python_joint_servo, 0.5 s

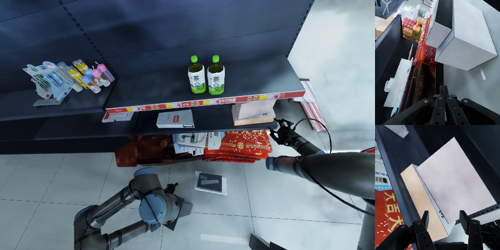R joints -76 -142 -111 52 117 -65, 692 -146 685, 70 66 -28, 56 -26 79, 61. L joints 51 -191 -114 -39 77 247, 145 431 208, 85 -45 -27, -38 -18 -90, 0. Camera 121 39 1493, 42 35 -84, 38 -90 -19
right.servo_j([-1.334, -2.471, -1.932, 0.905, 2.049, -1.136])
right.gripper.move(0.061)
left.servo_j([0.885, -3.341, -1.984, -0.683, 1.352, 4.308])
left.gripper.move(0.000)

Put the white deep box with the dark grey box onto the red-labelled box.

right.servo_j([-1.174, -2.875, -1.850, 1.037, 2.120, -1.179])
right.gripper.move(0.060)
